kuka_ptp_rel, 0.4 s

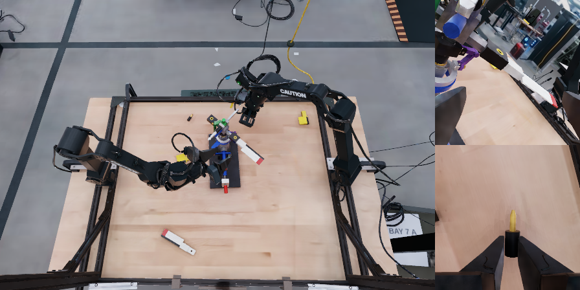R joints -40 120 90 -47 -6 -19, 273 -102 52, 8 25 -97, 94 -33 -1, 11. L joints -11 99 45 42 -45 -43, 33 3 184, 56 -82 -15, -63 -53 57, 79. Camera -300 -2 1023, 40 2 -92, 1 -100 -2

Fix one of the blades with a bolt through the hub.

R: PTP_REL {A1 -0.05, A2 -1.88, A3 -1.98, A4 0.80, A5 -0.61, A6 1.97}
R: GRIP(0.0)
L: PTP_REL {A1 0.04, A2 -0.17, A3 1.18, A4 -2.94, A5 0.14, A6 -0.43}
L: GRIP(79.4)
